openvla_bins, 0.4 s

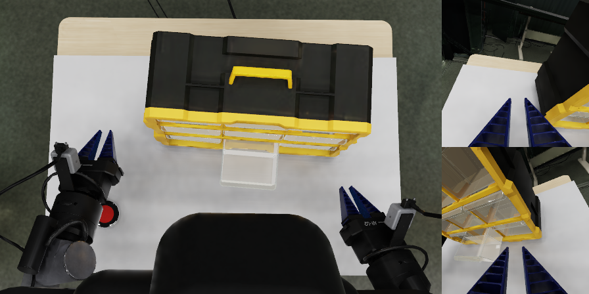R 249 86 1074, -30 -79 54, 89 -2 46, 22. L -234 -25 1104, 16 -85 51, 97 3 -26, 22. Camera 1233, 0 -16 -99

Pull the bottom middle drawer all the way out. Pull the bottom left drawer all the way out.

90 144 145 129 69 150 55 164 152 140 131 202 109 53
